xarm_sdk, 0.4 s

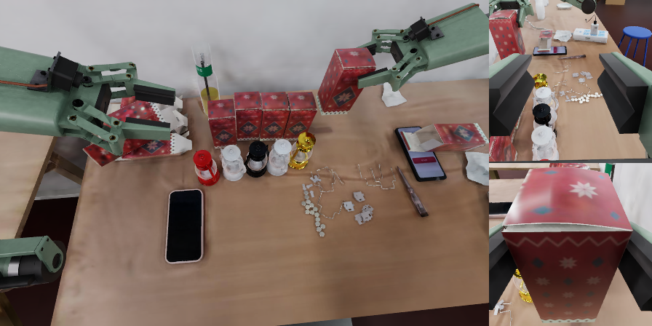R 553 -127 232, -3 92 -38, 100 3 -1, 57. L 390 204 314, 0 -96 -29, -100 0 1, 44. Camera 201 106 551, 43 -2 -90, -3 -100 0
right.set_servo_cartesian([552.9, -127.4, 231.7, -178.4, -67.4, 90.4])
right.set_gripper_position(647)
left.set_servo_cartesian([390.2, 203.7, 314.2, 178.5, -73.1, -88.4])
left.set_gripper_position(495)

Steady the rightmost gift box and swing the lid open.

right.set_servo_cartesian([509.5, -87.2, 296.4, -181.3, -67.6, 92.2])
right.set_gripper_position(525)
left.set_servo_cartesian([390.3, 123.6, 315.1, 178.1, -73.2, -88.1])
left.set_gripper_position(515)
